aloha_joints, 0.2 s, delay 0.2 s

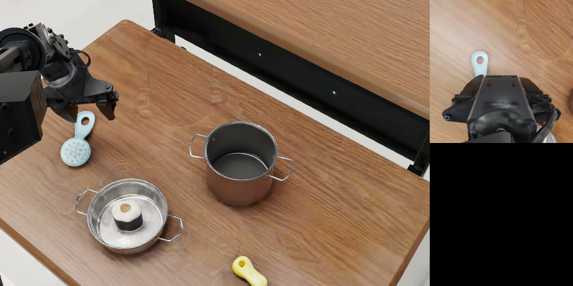R joints 45 22 8 -17 47 20, 300 255 69, 29 0 -96, 56 -81 17, 46. Camera 26 -165 610, 49 37 -79, 61 -80 0
[0.793, 0.381, 0.143, -0.304, 0.818, 0.352, 0.88]

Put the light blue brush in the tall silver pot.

[0.783, 0.533, -0.081, -0.133, 0.995, 0.231, 0.88]
